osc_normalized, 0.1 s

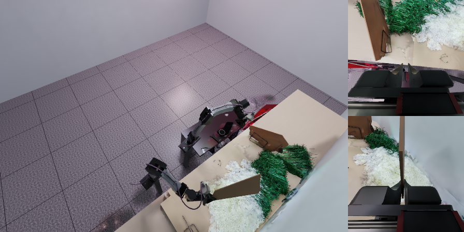R 452 -41 214, 66 75 -2, 70 -61 37, 5. L 275 566 246, 81 -4 -58, -4 -100 1, 14. Camera 378 -354 1431, -41 40 -82, 70 72 0

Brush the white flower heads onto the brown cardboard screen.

[-0.058, -0.064, -0.020, 0.037, 0.038, -0.076, 1.00, 0.000, 0.000, 0.000, 0.000, 0.000, 0.000, 0.68]
